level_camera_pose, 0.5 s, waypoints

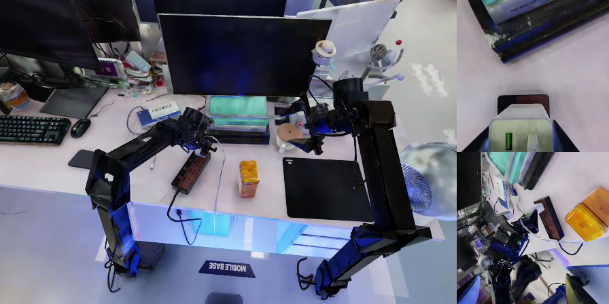R 178 544 458, -63 67 39, 36 69 -62, 74. L -85 783 564, 21 88 43, 90 0 -44, 43. Camera 877, 2 82 57, 100 -3 0
R544636365437567539536569438074 L479696391521588543590500456043

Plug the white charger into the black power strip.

R545636365437567539536569438074 L478700390520589540590500456000
